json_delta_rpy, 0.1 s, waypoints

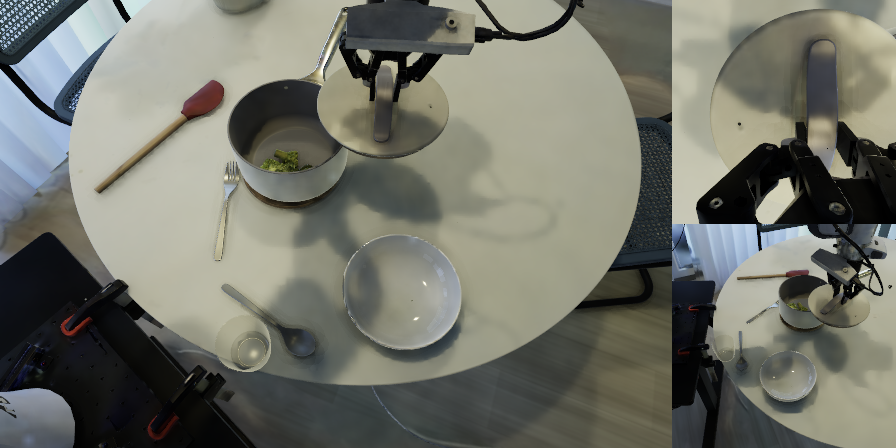R 671 -75 196, -4 -2 -100, -59 81 1, 26. Camera 273 -321 671, 35 30 -89, 65 -76 0

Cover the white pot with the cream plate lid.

{"arm": {"position": {"x": -32.4, "y": 38.0, "z": 10.0}, "rotation": {"roll": 0.9, "pitch": -2.3, "yaw": -2.4}, "grip": 0.00}}
